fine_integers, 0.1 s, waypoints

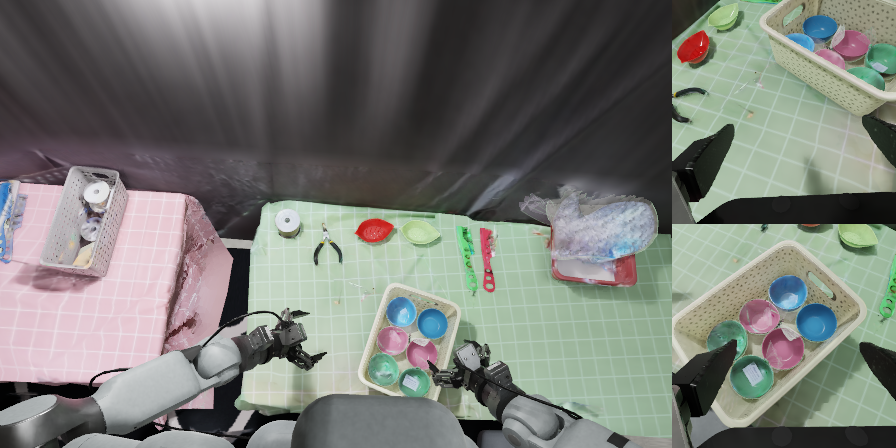R 272 -209 207, 52 33 -79, 53 -85 0, 100. L 306 92 161, 33 -64 -70, -88 -47 0, 100. Camera 73 36 1485, 37 2 -93, 5 -100 0
27169,-20857,20722,-27053,-7783,-9193,9956,30622,9224,16140,22024,-13261,9318,10037

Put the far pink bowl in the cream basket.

done
